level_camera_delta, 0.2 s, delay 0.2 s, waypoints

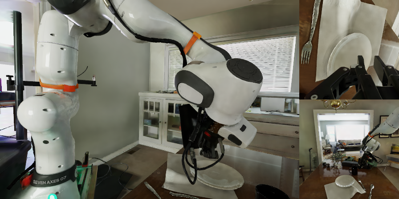R 195 220 511, 3 76 65, 4 -66 75, 24. Camera 410, 0 8 100, 100 -2 0

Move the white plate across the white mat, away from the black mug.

R538547483515505498501
